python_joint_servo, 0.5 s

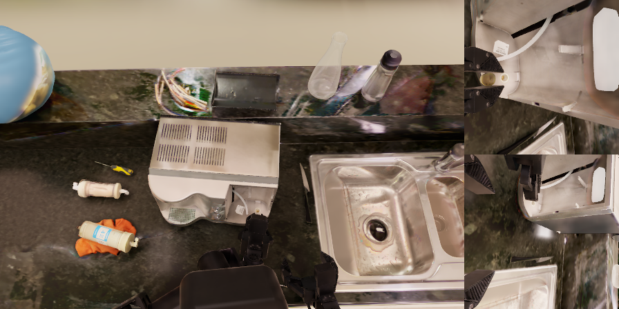R joints 58 -11 -3 -143 -8 23 2, 268 -223 131, 80 13 -58, 14 -99 -1, 103. L joints -12 10 -61 -102 45 28 62, 390 -102 85, 75 -14 -64, -18 -98 1, 19. Camera 37 -3 1291, 44 -2 -90, -2 -100 1
right.servo_j([1.017, -0.197, -0.053, -2.488, -0.136, 0.400, 0.042])
right.gripper.move(0.103)
left.servo_j([-0.206, 0.172, -1.057, -1.778, 0.777, 0.489, 1.086])
left.gripper.move(0.019)

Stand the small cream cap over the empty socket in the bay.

left.servo_j([-0.248, 0.156, -1.053, -1.719, 0.790, 0.480, 1.061])
left.gripper.move(0.007)
